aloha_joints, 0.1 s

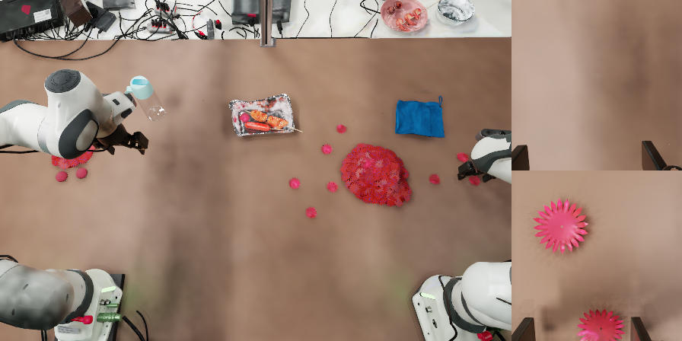R joints -17 15 -5 -151 6 166 -24, 387 -692 15, 0 1 -100, -9 -100 -1, 76. L joints -14 -13 -2 -151 0 138 -17, 400 416 181, 0 0 -100, 1 -100 0, 87. Camera -2 4 1070, 36 3 -93, 2 -100 -2
[-0.253, -0.231, -0.039, -2.637, 0.000, 2.406, -0.292, 0.99, -0.300, 0.258, -0.094, -2.636, 0.104, 2.896, -0.426, 0.86]

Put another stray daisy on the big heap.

[-0.253, -0.231, -0.039, -2.637, 0.000, 2.406, -0.292, 1.00, -0.300, 0.273, -0.093, -2.624, 0.104, 2.899, -0.427, 0.86]
